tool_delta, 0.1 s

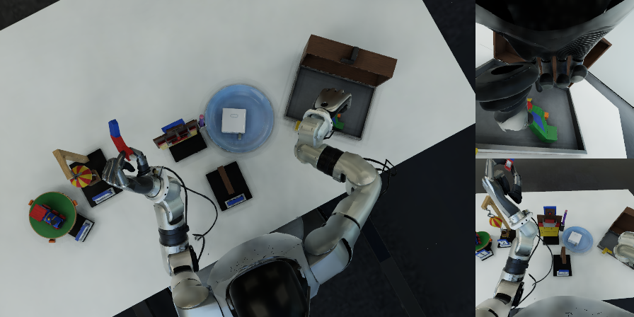R 234 1288 208, 23 97 -11, -44 1 -90, 40, tips -8 -65 138, -8 -119 135, 5 -76 88, 19 -80 86, 30 -85 75. L -206 977 78, 6 -59 81, -67 -62 -40, 11, tips 0 83 132, -3 107 131, 7 79 84, 22 81 85, 36 82 77. Camera 1339, 0 100 7, 100 0 0

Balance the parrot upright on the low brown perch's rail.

R500500504500500500504t500499500i500500500m500500500l500500500 L500500500500500500489t500500500l500500500
